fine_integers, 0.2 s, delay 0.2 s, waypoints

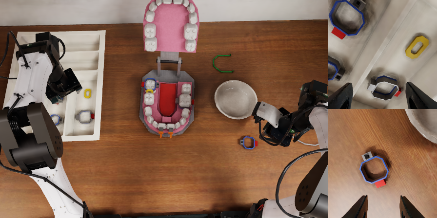R 261 -304 86, 5 30 -95, 84 -53 -13, 32. L 409 326 83, -2 0 -100, 51 -86 -1, 55. Camera 32 30 906, 36 -2 -93, -3 -100 1
26085,-30448,8568,-25352,-13724,-2703,3231,40942,32644,8321,-30228,-8366,348,5499

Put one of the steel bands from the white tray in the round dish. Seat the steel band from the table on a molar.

25533,-28831,8168,-29476,-3139,-222,3162,36092,37790,9321,-24336,-19703,-263,5564
